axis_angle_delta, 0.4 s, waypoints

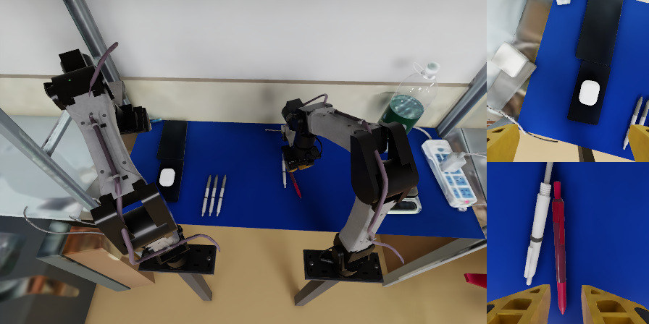R 285 -110 62, 1 1 -100, 29 -96 0, 20. L 241 353 278, 39 10 -91, 26 -97 0, 76. Camera -198 32 828, 54 3 -84, 5 -100 -1

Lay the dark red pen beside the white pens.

right position: -0.8 -0.1 -0.4; rotation: -0.31 0.91 -0.26 1.4; gripper: 1.9
left position: 0.0 0.0 0.0; rotation: 0.20 -0.90 -0.39 0.1; gripper: 7.7
